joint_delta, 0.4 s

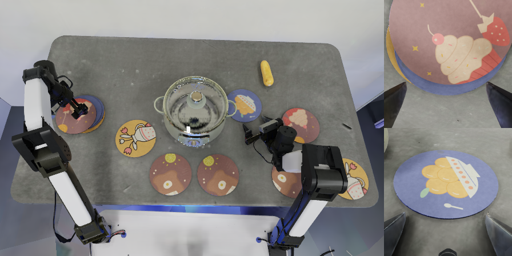R joints -2 115 38 51 -26 -14, 445 -245 8, 80 41 -44, 45 -89 0, 88. L joints 22 131 120 -72 11 -114, 454 453 74, 15 -14 -98, 70 72 1, 88. Camera 10 30 944, 39 -2 -92, 3 -100 3

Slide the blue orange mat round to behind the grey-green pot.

R501518499519502504500 L509532542482497484500
